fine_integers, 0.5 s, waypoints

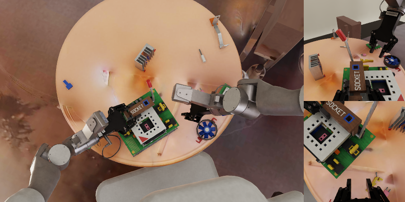R 327 -150 95, 26 43 -87, 86 -52 0, 31. L 361 11 125, 26 -93 -27, -96 -27 0, 32. Camera 113 32 1304, 22 -7 -97, -30 -95 0
32711,-15035,9534,-24470,-13822,-6553,3108,36145,1118,12547,16328,-12446,12381,3195

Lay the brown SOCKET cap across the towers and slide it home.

32716,-15052,9539,-24473,-13832,-6534,3080,36076,1944,12532,16355,-12450,12381,1830
